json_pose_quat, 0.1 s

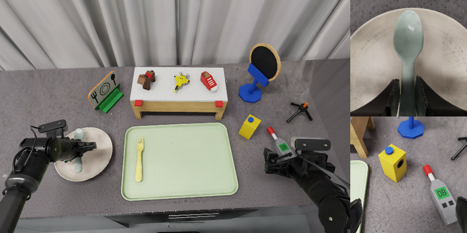R 227 -302 168, 79 -1 -61, -2 -100 -1, 96. L 286 316 62, 38 7 -92, 21 -98 1, 15. Camera 4 -2 722, 53 0 -85, -2 -100 -1
{"right": {"position": [0.227, -0.302, 0.168], "rotation": [0.000, -0.897, 0.009, -0.442], "gripper": 0.096}, "left": {"position": [0.286, 0.316, 0.062], "rotation": [0.016, -0.974, -0.105, -0.199], "gripper": 0.015}}

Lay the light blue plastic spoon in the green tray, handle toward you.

{"right": {"rotation": [-0.001, -0.897, 0.009, -0.442]}, "left": {"position": [0.285, 0.281, 0.068], "rotation": [0.007, -0.974, -0.102, -0.202], "gripper": 0.000}}
